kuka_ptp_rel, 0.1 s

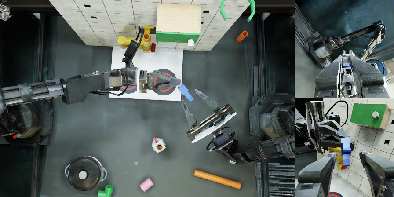R joints 24 1 53 -110 94 133, 63 -115 254, 74 62 25, 58 -78 23, 40. L joints 18 7 28 -153 38 88, 108 -74 269, 3 -100 1, -35 0 94, 11. Camera -2 0 949, 9 1 -100, 1 -100 -1

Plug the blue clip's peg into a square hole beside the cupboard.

R: PTP_REL {A1 -0.80, A2 0.19, A3 -0.40, A4 -0.59, A5 -0.48, A6 -0.02}
R: GRIP(40.1)
L: PTP_REL {A1 0.00, A2 0.02, A3 0.02, A4 0.09, A5 0.03, A6 -0.14}
L: GRIP(0.0)
